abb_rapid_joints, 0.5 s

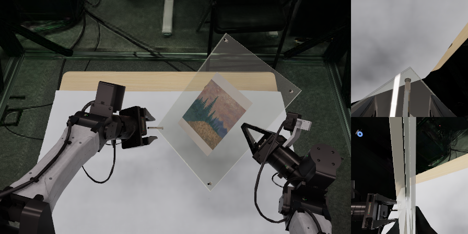R joints -17 63 26 29 -55 42, 327 -185 225, 78 62 -8, 36 -55 -75, 5. L joints -14 95 68 -31 27 -112, 375 57 130, 34 -56 -75, 93 11 34, 49. Camera -4 -15 849, 50 1 -86, 0 -100 -1
T_ROB_R: MoveAbsJ [-16.7,62.8,25.8,29.0,-54.7,42.3], vmax, fine, tool0;
T_ROB_R: g_MoveTo 5.1;
T_ROB_L: MoveAbsJ [-14.4,94.5,67.8,-31.3,27.2,-112.3], vmax, fine, tool0;
T_ROB_L: g_MoveTo 49.2;

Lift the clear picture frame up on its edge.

T_ROB_R: MoveAbsJ [-16.7,62.8,25.9,29.0,-54.7,42.3], vmax, fine, tool0;
T_ROB_R: g_MoveTo 0.0;
T_ROB_L: MoveAbsJ [-14.4,94.3,68.7,-31.4,27.0,-112.3], vmax, fine, tool0;
T_ROB_L: g_MoveTo 48.7;
